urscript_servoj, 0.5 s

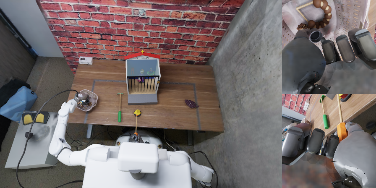R joints -77 -55 -55 -152 -159 32 16, 226 33 89, 84 1 -54, 1 -100 0, 25, tips -19 -139 247, -17 -173 247, -3 -137 150, 18 -140 143, 34 -152 127. L joints 63 65 0 -81 38 -17 -10, 516 512 55, 0 1 -100, 98 18 0, 31, tips -46 146 237, -46 186 238, -19 146 142, 0 151 132, 19 159 122. Camera -95 -1 1457, 46 1 -89, 6 -100 2
servoj([-1.3389, -0.9564, -0.9582, -2.6577, -2.7756, 0.5664, 0.2872]) # right
rq_move(187) # right
set_thumb([-0.019, -0.139, 0.247]) # right
set_index([-0.017, -0.173, 0.247]) # right
set_middle([-0.003, -0.137, 0.150]) # right
set_ring([0.018, -0.140, 0.143]) # right
set_little([0.034, -0.152, 0.127]) # right
servoj([1.1069, 1.1423, -0.0045, -1.4189, 0.6563, -0.2929, -0.1660]) # left
rq_move(172) # left
set_thumb([-0.046, 0.146, 0.237]) # left
set_index([-0.046, 0.186, 0.238]) # left
set_middle([-0.019, 0.146, 0.142]) # left
set_ring([0.000, 0.151, 0.132]) # left
set_little([0.019, 0.159, 0.122]) # left

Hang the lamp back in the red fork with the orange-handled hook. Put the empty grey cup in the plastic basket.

servoj([-1.3380, -0.9580, -0.9593, -2.6577, -2.7754, 0.5647, 0.2885]) # right
rq_move(255) # right
servoj([1.0682, 1.1134, 0.0409, -1.3773, 0.6860, -0.2988, -0.1354]) # left
rq_move(123) # left
set_thumb([-0.050, 0.138, 0.239]) # left
set_index([-0.048, 0.192, 0.239]) # left
